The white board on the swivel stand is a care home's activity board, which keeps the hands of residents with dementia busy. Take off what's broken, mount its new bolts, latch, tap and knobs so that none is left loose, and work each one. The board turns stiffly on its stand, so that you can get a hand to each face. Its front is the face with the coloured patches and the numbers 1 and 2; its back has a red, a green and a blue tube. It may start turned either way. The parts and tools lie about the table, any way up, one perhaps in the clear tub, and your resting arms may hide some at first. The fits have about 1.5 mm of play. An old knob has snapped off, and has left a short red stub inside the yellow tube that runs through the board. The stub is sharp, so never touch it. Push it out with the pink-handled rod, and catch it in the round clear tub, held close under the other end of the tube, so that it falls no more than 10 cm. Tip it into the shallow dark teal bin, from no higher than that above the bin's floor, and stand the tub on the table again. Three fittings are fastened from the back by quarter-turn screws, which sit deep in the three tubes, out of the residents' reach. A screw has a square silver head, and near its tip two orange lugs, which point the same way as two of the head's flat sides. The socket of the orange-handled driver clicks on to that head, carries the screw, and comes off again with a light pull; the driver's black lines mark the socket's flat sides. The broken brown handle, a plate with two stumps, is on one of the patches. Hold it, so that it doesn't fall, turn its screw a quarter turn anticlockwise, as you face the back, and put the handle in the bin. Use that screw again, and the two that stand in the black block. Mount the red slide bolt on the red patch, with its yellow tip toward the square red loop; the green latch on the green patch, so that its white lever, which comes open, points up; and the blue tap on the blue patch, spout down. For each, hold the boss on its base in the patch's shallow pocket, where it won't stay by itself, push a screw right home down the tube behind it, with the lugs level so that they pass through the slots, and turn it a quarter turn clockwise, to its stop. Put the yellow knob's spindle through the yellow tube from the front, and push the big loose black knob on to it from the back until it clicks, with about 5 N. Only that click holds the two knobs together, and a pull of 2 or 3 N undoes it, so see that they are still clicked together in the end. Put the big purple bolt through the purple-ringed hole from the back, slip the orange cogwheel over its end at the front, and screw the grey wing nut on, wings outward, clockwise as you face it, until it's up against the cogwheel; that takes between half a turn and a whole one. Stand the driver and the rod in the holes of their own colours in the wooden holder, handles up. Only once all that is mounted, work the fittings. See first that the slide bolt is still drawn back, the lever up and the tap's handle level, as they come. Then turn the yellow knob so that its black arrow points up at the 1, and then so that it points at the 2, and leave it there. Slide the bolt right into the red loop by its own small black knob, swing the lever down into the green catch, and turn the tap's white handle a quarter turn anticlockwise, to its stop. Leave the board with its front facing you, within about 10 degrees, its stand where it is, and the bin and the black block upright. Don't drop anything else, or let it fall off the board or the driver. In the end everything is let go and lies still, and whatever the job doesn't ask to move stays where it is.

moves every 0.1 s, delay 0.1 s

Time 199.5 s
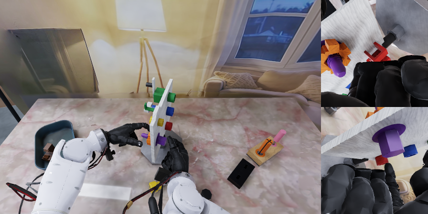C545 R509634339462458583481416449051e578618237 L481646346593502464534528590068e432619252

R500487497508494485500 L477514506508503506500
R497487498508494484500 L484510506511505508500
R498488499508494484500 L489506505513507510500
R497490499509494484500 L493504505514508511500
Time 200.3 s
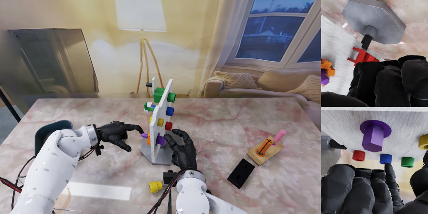C545 R508626338433464565459445427051e587613241 L472651349581540457545507589068e423615258

R499497500509496485500 L493503504514508510500
R499498500510496484500 L493503504514508511500e480490505
R499497500510496484500 L493504504514508511500e476489504
R499499500510496484500 L492506503514508512500
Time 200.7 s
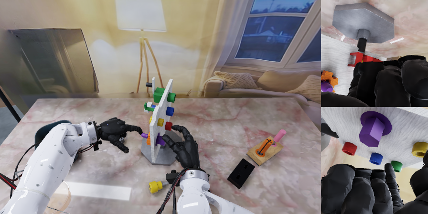C545 R508624339422473556452469418051e589610244 L469653352567563460555495583068e417612260

R499499500510496484500 L493505503514508511500
R500500500510496484500 L493503503514507511500
R500500500511496484500 L493503503514507511500e476485504
R500502500511496484500 L494503503514508511500e474482505
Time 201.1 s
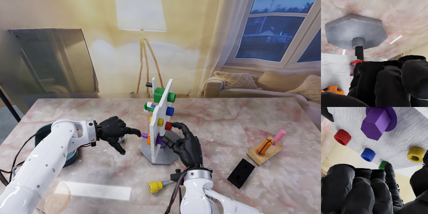C545 R508624339414483548452493412051e592607247 L466654353553579469564487576068e411608261

R500503500510496484500 L491507502514509513500
R500503500511496484500 L493505503514508512500
R500504500511497485500 L493504503514508511500
R500506501511497485500 L494503503514508511500
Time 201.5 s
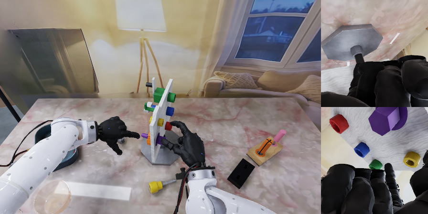C545 R508624339410494543457514411051e594605249 L463657355537590480574484566068e405604262

R500506501512496485500 L493504503514507511500
R501508501512496484500 L493504503514507511500e488490500
R501510501511497485500e500499503 L493504503514508511500e488490500
R500510501510497487500e498501502 L493504503514508512500
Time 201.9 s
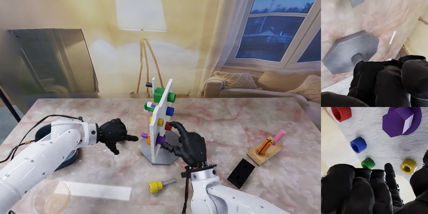C545 R508627339408508538468538413051e594603252 L461658356521598497582484554068e401601261

R500510501509498489500 L493504503514508511500
R499507501506498492500 L493504503514508511500
R498505500504498495500 L493504503514507511500
R498502499502499497500 L494504503514507510500
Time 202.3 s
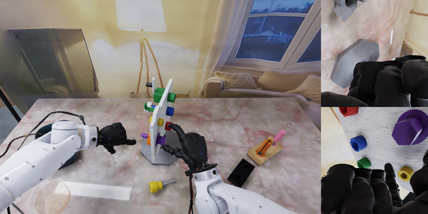C545 R508630340408516537475550417051e594603253 L457660358504598519591488540068e398599261

R498501499 L494505502514508510500
R498500498 L493505502513507510500
R498501498 L494504502512506510500
R498501498 L495503501509504507500
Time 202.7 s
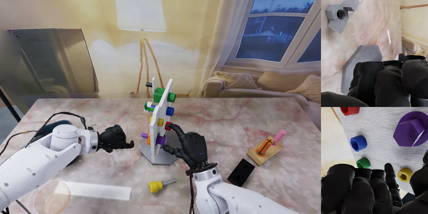C545 R508630340409516537475550417051e594603253 L455661359495593535595494531068e396598260

L495503501508504506500
L494504502509505508500
L495504501507504506500
L497502501505502504500
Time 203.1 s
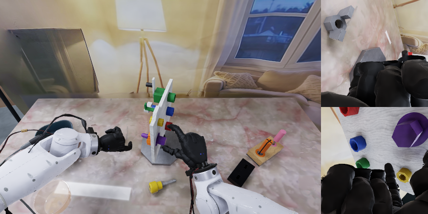C545 R508630340408516537476550417051e594603253 L454663360489588546597499524068e395597260

L497501501502501502500
hold
hold
hold
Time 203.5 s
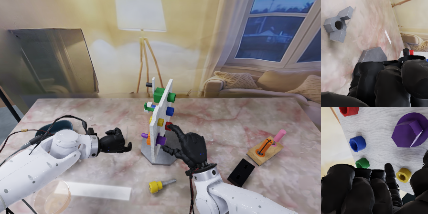C545 R508630340408516537476550417051e594603253 L454663360489587548597500523068e395597259

hold
R498503501 L499504502500500500460
R495505502500500501500 L500507503500500500460
R491509503 L502513505500500500481
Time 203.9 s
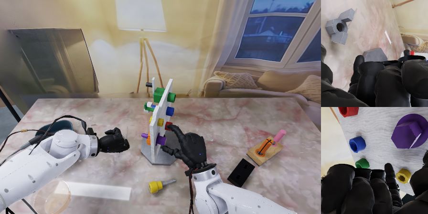C545 R506631340408516537475550417051e592604254 L453665361488587548597500523027e396598261

R489512504 L503517507499501500500
R493509502 L502512504
R496507502500499501500 L500510505
R496506502 L500510506
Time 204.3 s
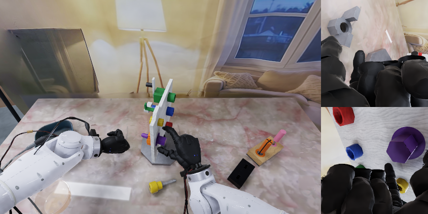C545 R503635341408515536475550417051e588607255 L453670363489587548598500522027e400599263

R495507502 L501512505
R496504502 L501508504
R498503502 L500507503
R499502502 L500506503
